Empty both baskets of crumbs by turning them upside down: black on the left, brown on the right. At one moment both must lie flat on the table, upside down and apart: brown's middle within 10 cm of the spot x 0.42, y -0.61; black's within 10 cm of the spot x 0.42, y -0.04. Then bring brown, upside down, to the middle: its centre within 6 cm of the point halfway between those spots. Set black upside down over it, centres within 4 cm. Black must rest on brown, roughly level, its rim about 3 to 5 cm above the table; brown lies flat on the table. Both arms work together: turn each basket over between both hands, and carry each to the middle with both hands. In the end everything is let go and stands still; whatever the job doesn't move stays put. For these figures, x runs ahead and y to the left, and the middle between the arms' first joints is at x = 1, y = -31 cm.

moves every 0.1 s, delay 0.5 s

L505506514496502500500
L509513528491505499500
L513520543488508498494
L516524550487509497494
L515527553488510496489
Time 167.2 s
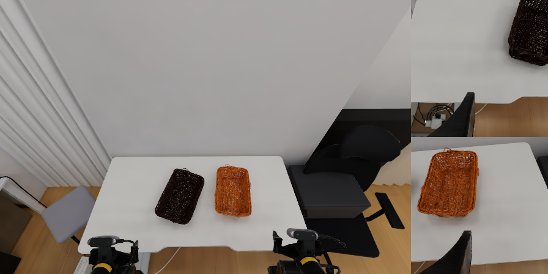C547 R578691305499561579600504498100 L426694297496571570600500505100

L514528553489511495491
L512530552491511495489
L511532552492511494492
L509535552492510494489
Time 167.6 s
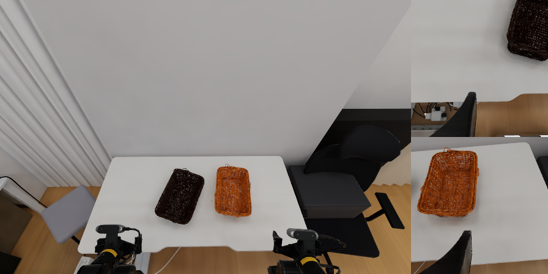C547 R578691305499561579600504498100 L428699306499579561600500501096

L508535555493510495492
L507538557495509495488
L507541559496508496491
L507543556497508496492
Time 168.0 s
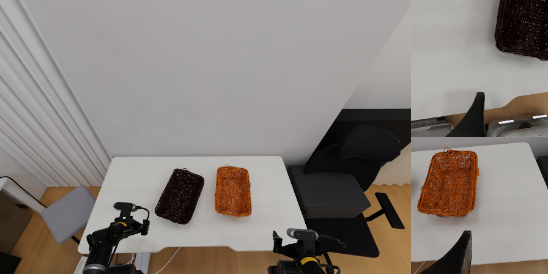C547 R578691305499561579600504498100 L432709323511587547599494489082

L507543553498507497500
L508539545499507497500
L508535539500506498500
L506521525500504498500
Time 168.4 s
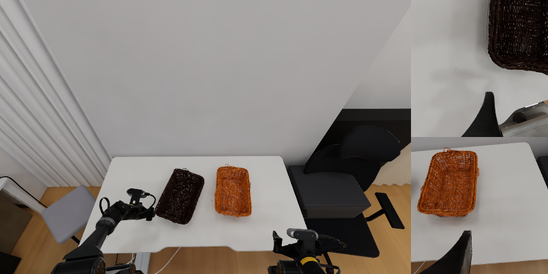C547 R578691305499561579600504498100 L435723340522591535596485479067

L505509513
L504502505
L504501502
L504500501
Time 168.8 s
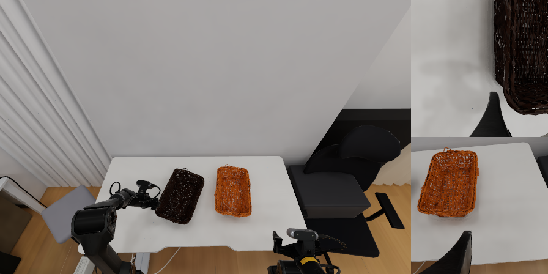C547 R578691305499561579600504498100 L436738356528591529594480472061

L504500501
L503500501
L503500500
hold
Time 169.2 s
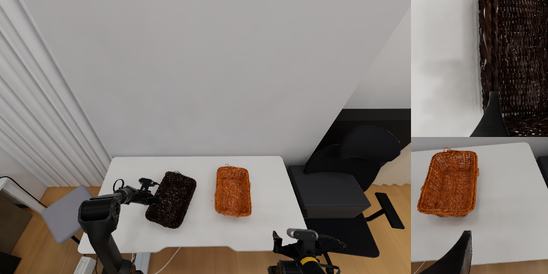C547 R578691305499561579600504498100 L436742361528591529593480470061

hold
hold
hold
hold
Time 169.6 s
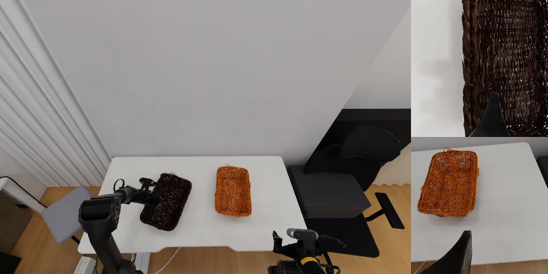C547 R578691305499561579600504498100 L436742361529591529593480470061

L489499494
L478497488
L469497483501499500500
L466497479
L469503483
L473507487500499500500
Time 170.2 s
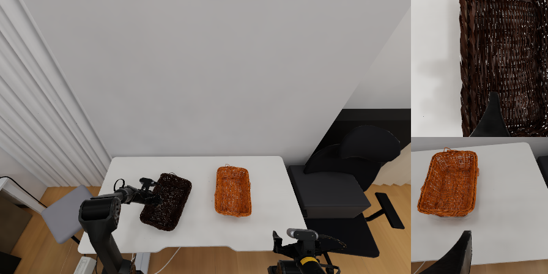C547 R578691305499561579600504498100 L437742361530591529593480470061

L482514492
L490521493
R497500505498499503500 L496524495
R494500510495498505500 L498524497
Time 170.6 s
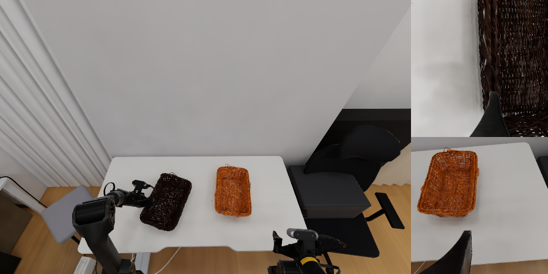C547 R578691305499561579600504498100 L428741357530591530593480470061

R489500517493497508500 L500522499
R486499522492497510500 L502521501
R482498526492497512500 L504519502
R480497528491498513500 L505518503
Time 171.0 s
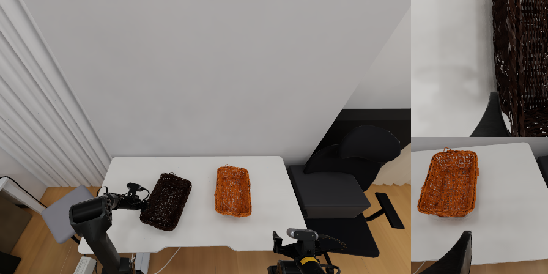C547 R578691305499561579600504498100 L422745356530590531593479469061

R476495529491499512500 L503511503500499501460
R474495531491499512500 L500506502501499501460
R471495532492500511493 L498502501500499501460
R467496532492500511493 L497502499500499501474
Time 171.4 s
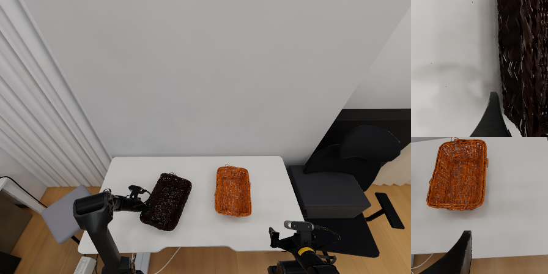C547 R575692309491569572599512501100 L423752356530590531593479470061

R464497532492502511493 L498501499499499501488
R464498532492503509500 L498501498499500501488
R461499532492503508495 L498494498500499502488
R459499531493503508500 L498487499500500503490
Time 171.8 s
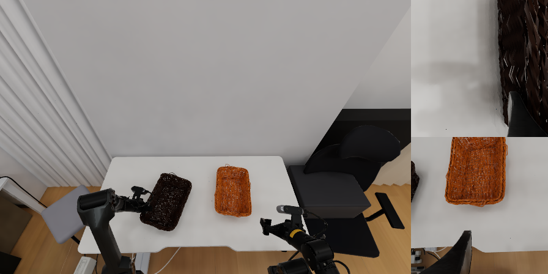C547 R567693318480576561597525501099 L425755357530590531593479471020

R457500531493504508495 L497479498501500506490
R455501531494504507500 L499473497501500507490
R453502530494505507495 L502471496501502508490
R452503529494505506500 L504473495500503508490
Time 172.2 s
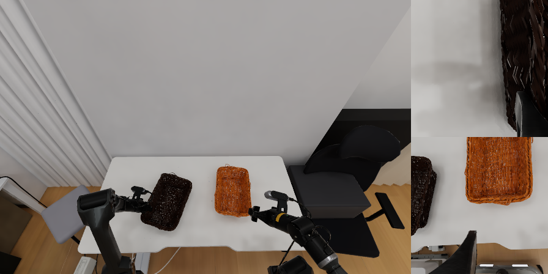C547 R556694327471581551593536495090 L425755357530590531593479471014

R451503529495505506494 L504476493500505509490
R450503528496506506500 L503478492500505510490
R449504528496506506495 L502480493500505511490
R449505527496506506500 L501481494501504511490
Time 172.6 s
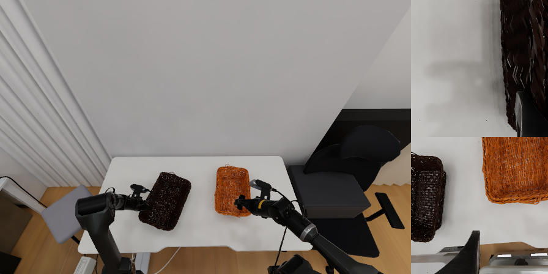C547 R542697336467584543590541487084 L423749357523592532594487470014

R448506527496506506495 L501481495501504511490
R448506526497506506500 L501481495502504511490
R448506525497507506495 L501481495502504511490
R448506524497507506500 L501482495502504511490
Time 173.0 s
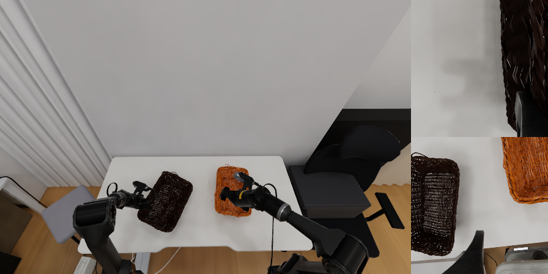C547 R526700344465586538587545477078 L425742356515594530593497463014

R448507524498507507495 L501482495503504512490
R448508523498507507500 L501482495504504513490
R448508523498507507495 L502481496505504513490
R448507522499507507500 L502480497505504514490
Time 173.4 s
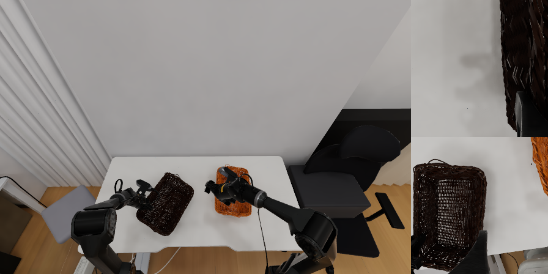C547 R509704352463586535582548468072 L426737354505596529590508456014

R448508521499507507495 L503479497506505515490
R449509520499507507500 L504478496507506516490
R450509519499506507500 L504478496508507518490
R452510519499507507500 L505477496509507519490
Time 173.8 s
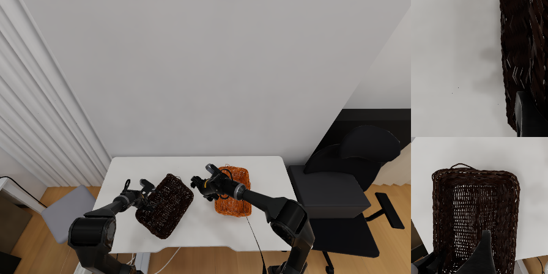C547 R492708359461585534575551459066 L427732352494595530584522451014

R454510518499507507500 L505479497509507519490
R454511517499507507500 L504481497509506517490
R470506510500504504500 L501486499507503511490
R486501504 L499490500505501505490
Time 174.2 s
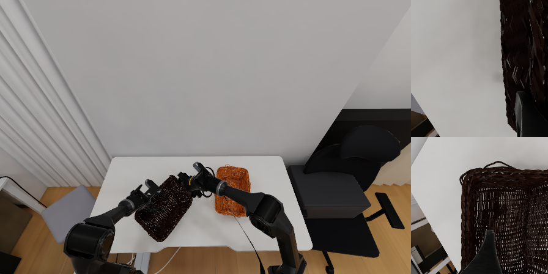C547 R475712366457583536567556452061 L429726350479591535574538445014

R497498502 L497493501504499502490
R499495502 L498495501503499500490
R499495502 L498495501
R499496502 L498495501
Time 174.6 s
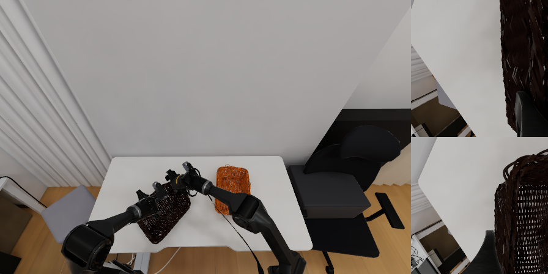C547 R459718371453580538558560445061 L432721349466583545559556442014

R500497501 L498496501
L498497501
L499499500
hold
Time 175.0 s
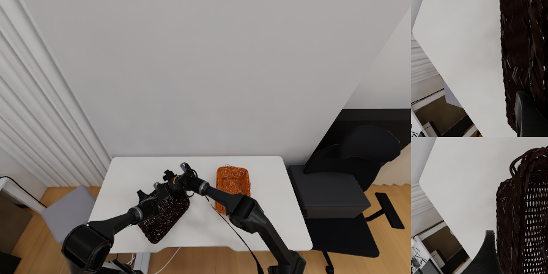C547 R457718372453580538557560445061 L432721349464581546557559443014

hold
hold
hold
R494509505
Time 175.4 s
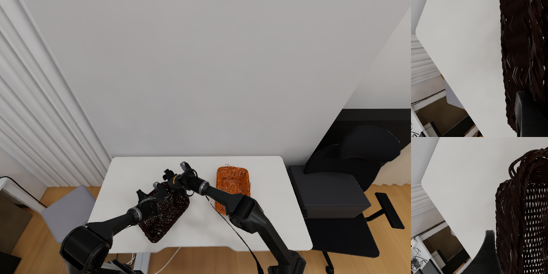C547 R457718372453579539557561445061 L432719349464580548557559444014

R487518510
R484524513
R485526512
R489522511
R491517509
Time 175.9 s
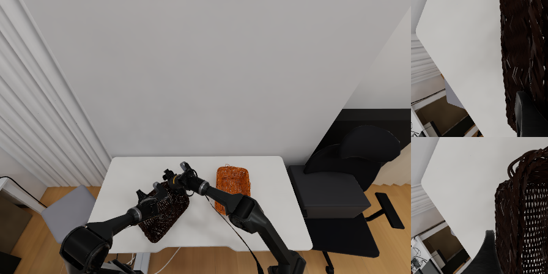C547 R457718372453579539558561445061 L432719349464580548558560444014

R495509507500500501460
R498503504500500501460
R500500503500500501460
R500499503500500501473
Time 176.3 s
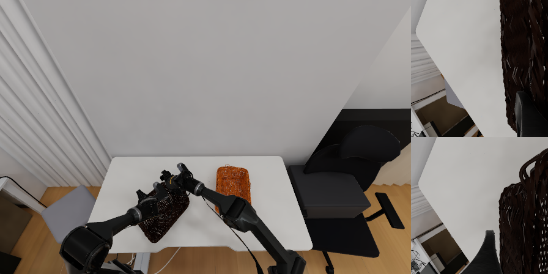C547 R452725376453579539558561445061 L432719349464580548558560444014

R500499503500500501488
R500499503500500501489
R500499502500500501489
R497497504502500505490 L498497503502501505490
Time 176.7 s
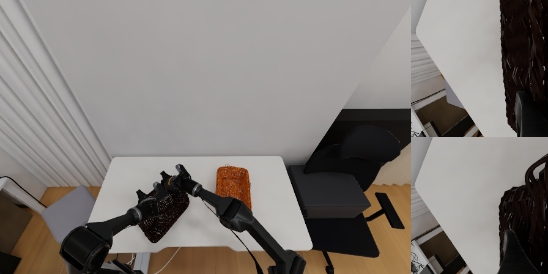C547 R450729377453580539558560445020 L432720349464580548558560444014

R493494507504501509490 L495494506504501509490
R490492511506502515490 L492490510506502514490
R489491513507503518490 L492489512507503517490
R487489514508503520490 L491487514508503520490
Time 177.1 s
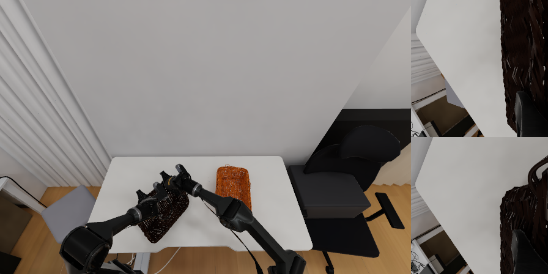C547 R450729377453579539558561445012 L432719349463580548557560444014

R487487515509504522490 L490485514509503522490
R487486515509504523490 L490484515509504523490
R487486515509505523490 L490484515509505523490
R487485515509505523490 L489483514509505523490
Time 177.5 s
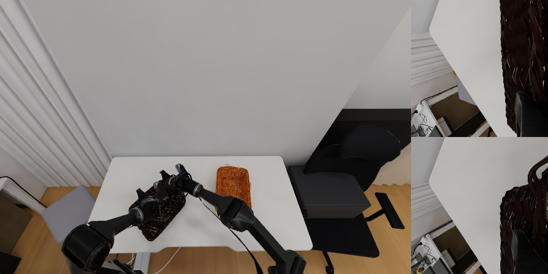C547 R447728379445572542550569447012 L430717351456574552550568446014

R487486515509505523490 L489484513508505524490
R489487514508505522490 L491484513507504523490
R490487513507505521490 L492485512507504522490
R493489508506503514490 L494489507505503515532
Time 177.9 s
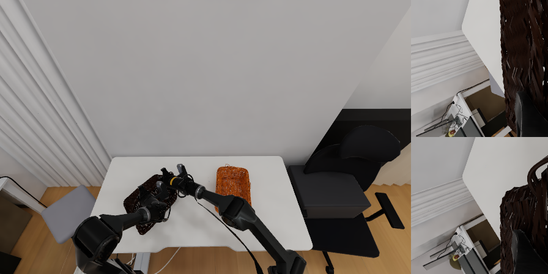C547 R443725384432553551530583452012 L427713355443557560530582451014

R496491505504502508490 L496492503503501509532
R498493502502501504490 L497496500501500505523
R499488503502500504490 L497500498500499504505
R499485503503500504490 L497500498500499504500
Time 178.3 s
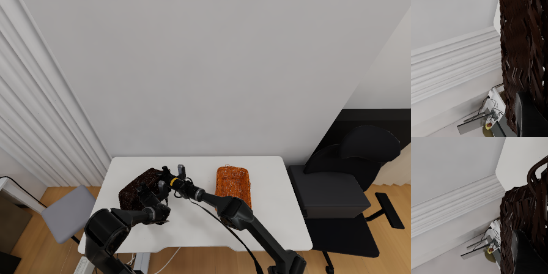C547 R439722388426532559506591458012 L425709359436537567507590457014

R498485502503500505490 L497500498500499504500
R498486502502500504490 L497501499
R499488502502500503490 L504500494497499498500
R499490501501501503490 L511500489495498494500
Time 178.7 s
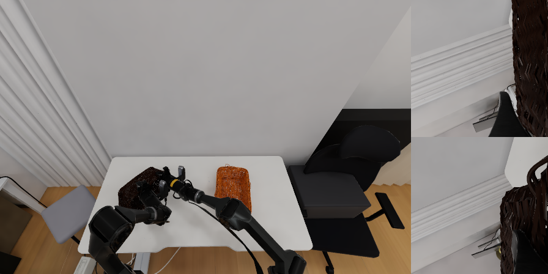C547 R438724389425527561500591460012 L424707361435530570499592461044

R499492501 L519498483492496489500
R500493501 L525497480491494485500
R500495501 L522495482490493481500
R500496500 L516493485488493479500
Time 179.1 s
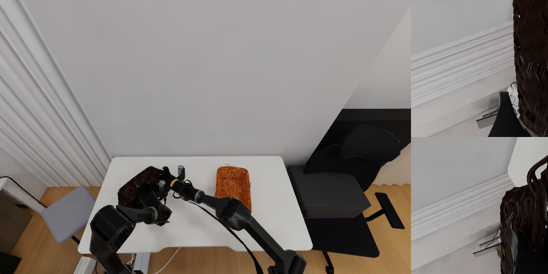C547 R438723390425525561499592461012 L424706361434527570497592461044

R498497498505499501490 L510493492488493478494
R496498497510498501490 L508494499487493477494
R493501493515498501490 L503497507488492477491
R492509490518497500490 L500499512488492477494
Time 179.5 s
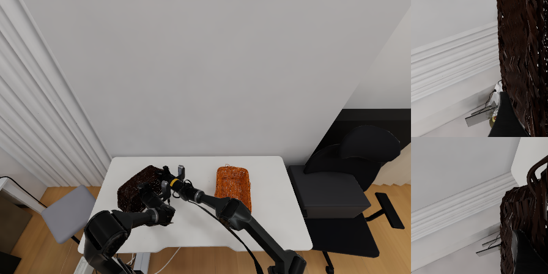C547 R438722390424523561497592462012 L429704356433538564508589456044

R489515486519496499490 L495502517489492477492
R488517484518496499490 L491505521490493477494
R487516483519495500490 L487509525491493477491
R486513483520495501490 L485512527492493478494
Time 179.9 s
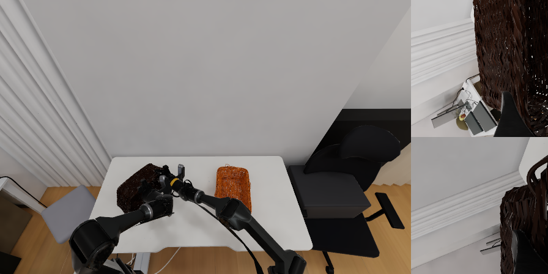C547 R438718391424517563494595468012 L431701353438559551531579447038

R489515486516496502490 L482514529494493478492
R492520489511497501490 L481514531495493477494
R494522491506498500490 L479515531496494477491
R496522493503498500490 L477515531497494477494
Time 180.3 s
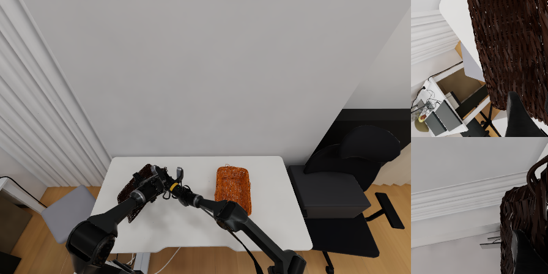C547 R435722388422503562494599487012 L426702357448578534555561444027

R496515494 L476517531499494477494
R496508494 L475518530499494477500
R497507495 L476520528500494477500
R497507495 L476521526500494477500
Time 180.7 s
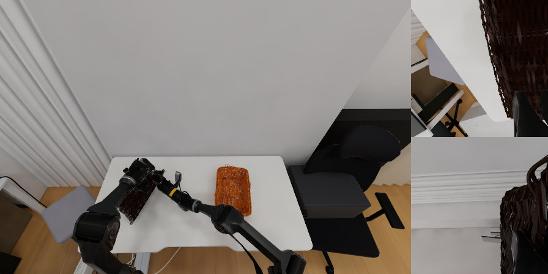C547 R433726386420491559491600502012 L417707364464591518574540446016

R497508495 L479524523501495478500
R497508495 L482526521501495478500
R498507495 L486527519502495479500
R498507495 L489527517502495480500
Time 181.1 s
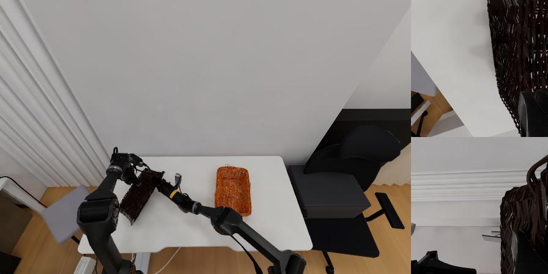C547 R433729385420489559490599504012 L407715372486599510586517453007

R498507496 L493524514503495482500
R499507497 L497521512504496485500
R500506498 L505513508505498491500
R500506499 L512507505505499496500
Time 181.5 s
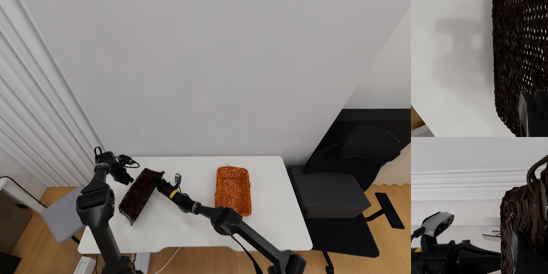C547 R432729385420489558490599505012 L399725377510599505591493460007

R500506499 L509501505505499499500
R500506499 L505498508505499500500
R500505499 L501495510506500500500
R500505499 L500494510506500501500
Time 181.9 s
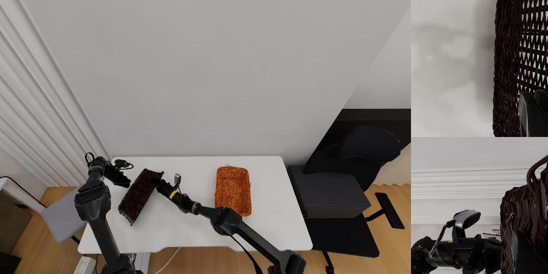C547 R432729385419488558489599505012 L397735378529596504590474466007

R500505499 L499494510505500501500
R500505500 L499494510505499501500
R500505500 L500495508504499500500
R500504500 L500496506503500500500
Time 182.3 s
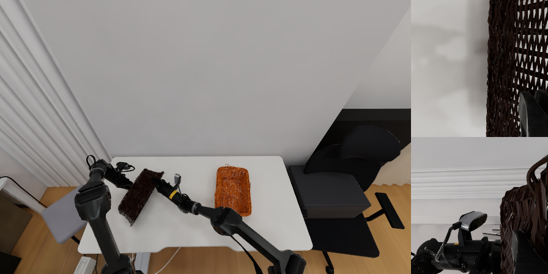C547 R432729384419488558489599505012 L399738377532595504590471467007

R500504500 L500498503
R500504500 L499499502
R500504500
R505507498499500497509 L508497497500499500500
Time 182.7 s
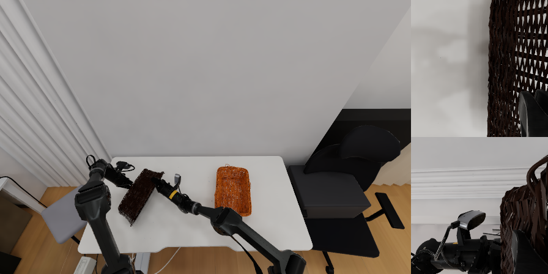C547 R432729384419488558489599505012 L399737378532595507590472467007

R511510496499500496500 L517495494500498500500
R517512494499501495500 L522495493
R520513494499501495500 L523497494
R522513496499501494514 L521501497499498500500
